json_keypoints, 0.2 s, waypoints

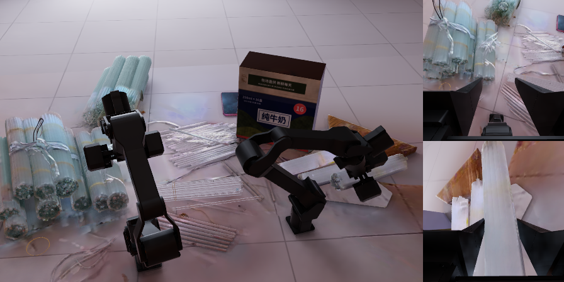R 59 -423 93, 35 -49 -80, -93 -4 -38, 47. L 161 235 230, 58 5 -81, 8 -100 0, 59. Camera -703 251 945, 75 -22 -62, -28 -96 0
{"right": {"points": [17.0, -364.0, 188.5, 89.5, -421.7, 105.2, 27.6, -424.4, 80.0]}, "left": {"points": [91.1, 229.5, 327.3, 164.3, 196.1, 230.0, 157.9, 274.7, 230.1]}}

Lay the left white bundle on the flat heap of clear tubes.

{"right": {"points": [18.9, -374.4, 144.7, 82.3, -435.5, 59.7, 38.3, -437.2, 41.5]}, "left": {"points": [93.9, 228.9, 326.8, 165.8, 194.4, 228.7, 159.8, 273.9, 228.8]}}
